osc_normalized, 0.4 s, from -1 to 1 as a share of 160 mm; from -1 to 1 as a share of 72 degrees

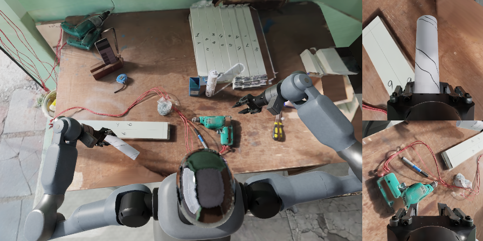R 388 -222 257, 14 50 -85, 50 71 50, 39. L 338 393 84, 12 -34 -93, -72 62 -31, 48. Camera -28 53 1201, 37 -1 -93, -6 -100 -1

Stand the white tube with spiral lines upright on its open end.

[0.000, 0.000, 0.000, 0.000, 0.000, 0.000, 0.23, 0.007, 0.020, 0.186, 0.065, -0.220, -0.007, 0.88]
